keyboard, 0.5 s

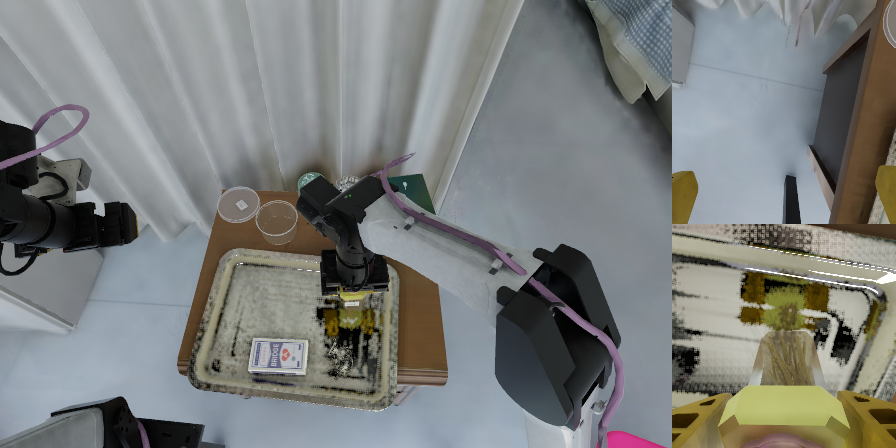R 29 624 261, 0 100 -1, 100 0 7, 53. L -374 503 299, -8 91 41, 98 1 18, 93. Camera 697, 0 85 53, 100 0 0

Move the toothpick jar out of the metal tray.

R> d70 r24 s19 e4 x5
